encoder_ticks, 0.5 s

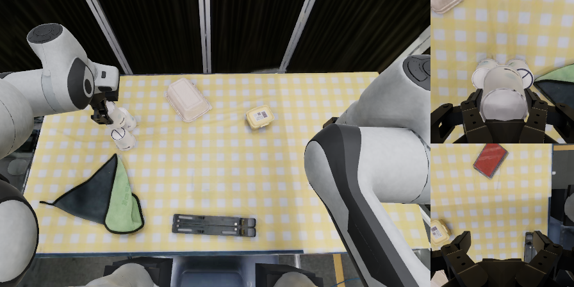R joints 1 -40 -1 -152 -1 112 46, 332 -254 315, -1 -1 -100, -100 0 1, 85. L joints 6 7 6 -130 -1 137 50, 519 353 167, 0 0 -100, -99 -12 0, 57. Camera 143 -7 879, 37 2 -93, 5 -100 0
2057,1591,2042,316,2035,3317,2570,85,2111,2130,2115,566,2036,3607,2619,57

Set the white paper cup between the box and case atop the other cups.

2057,1591,2042,316,2035,3317,2570,85,2110,2162,2115,558,2031,3648,2622,57
